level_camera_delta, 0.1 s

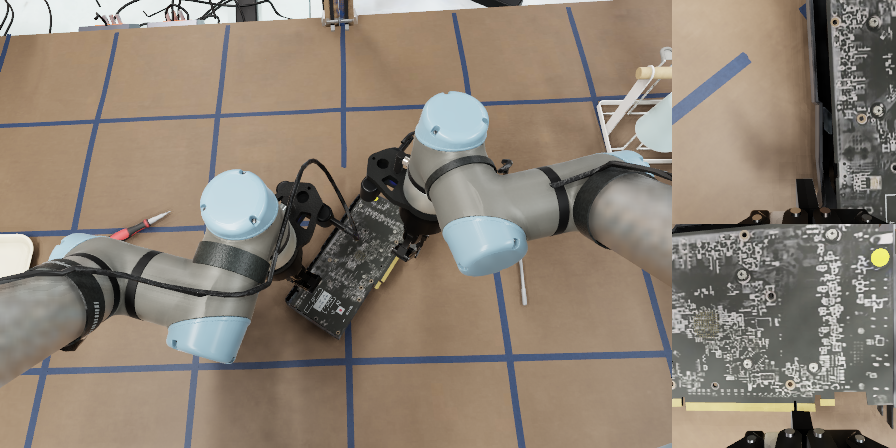R 88 777 307, -7 99 -9, 57 12 81, 1. L -106 778 268, 7 99 10, 81 0 -58, 0. Camera 810, -4 91 42, 100 5 0

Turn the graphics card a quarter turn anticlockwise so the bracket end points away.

R488501540500453499499 L520500461500453500499
